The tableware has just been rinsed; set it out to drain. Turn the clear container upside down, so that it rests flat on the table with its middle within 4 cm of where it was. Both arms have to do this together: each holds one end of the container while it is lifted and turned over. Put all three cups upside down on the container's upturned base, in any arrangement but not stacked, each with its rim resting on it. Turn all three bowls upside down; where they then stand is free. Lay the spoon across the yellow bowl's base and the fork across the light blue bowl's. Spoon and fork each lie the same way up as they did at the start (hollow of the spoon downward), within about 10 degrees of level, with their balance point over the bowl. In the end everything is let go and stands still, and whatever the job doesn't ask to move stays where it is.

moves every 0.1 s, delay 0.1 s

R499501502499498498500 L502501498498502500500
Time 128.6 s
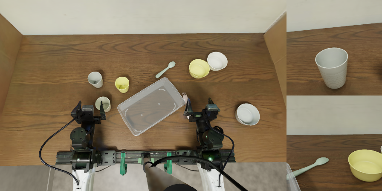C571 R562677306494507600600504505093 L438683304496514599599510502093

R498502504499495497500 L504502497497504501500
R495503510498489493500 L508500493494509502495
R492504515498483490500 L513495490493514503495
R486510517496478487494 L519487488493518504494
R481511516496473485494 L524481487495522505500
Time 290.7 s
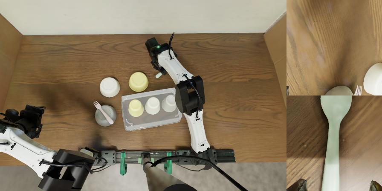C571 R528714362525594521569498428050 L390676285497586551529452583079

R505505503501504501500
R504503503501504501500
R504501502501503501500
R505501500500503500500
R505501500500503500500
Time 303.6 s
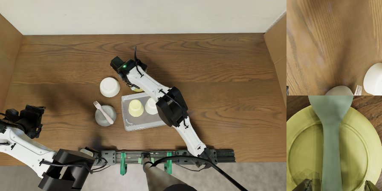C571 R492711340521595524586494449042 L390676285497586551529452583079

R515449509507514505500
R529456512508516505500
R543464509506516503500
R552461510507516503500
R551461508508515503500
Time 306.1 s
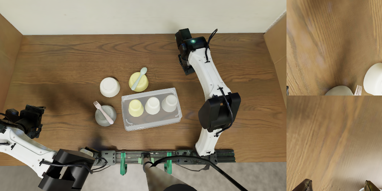C571 R558684347530593519534508406042 L390676285497586551529452583079

R518473499506503499500
R518474499506503499500
R517474500506502499500
R514473500506502499500
R511474500506501499500
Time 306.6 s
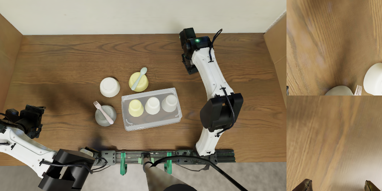C571 R561683347531593517531508405042 L390676285497586551529452583079

R509474500507501499500
R509474501507500499500
R509474500506500499500
R509475499506500499500
R508478501506500499500
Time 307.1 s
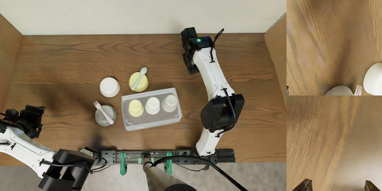C571 R562680347531593520530510405042 L390676285497586551529452583079

R505485501504500499500
R503494501
hold
R500503500
R500503500
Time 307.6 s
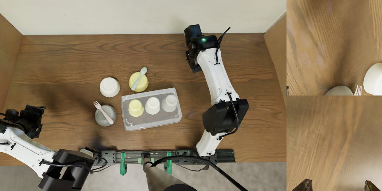C571 R564676347532592524530514406042 L390676285497586551529452583079

R500503500
R500503500
R500503500
R500503500
R500502500
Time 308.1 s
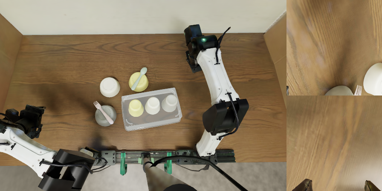C571 R564676347532592524530514406042 L390676285497586551529452583079

R500502500
R500502500
R500502500
R500502500
R500502500
